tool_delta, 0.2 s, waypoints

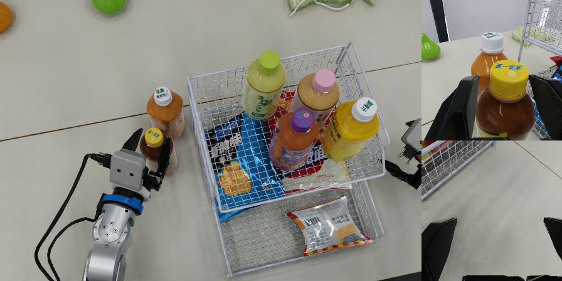R 343 881 309, -48 67 57, 62 -21 76, 82. L -96 792 287, 31 11 94, 95 -1 -31, 45. Camera 942, 0 94 34, 100 0 0

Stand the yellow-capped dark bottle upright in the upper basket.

R500500500 L502502505498500501455
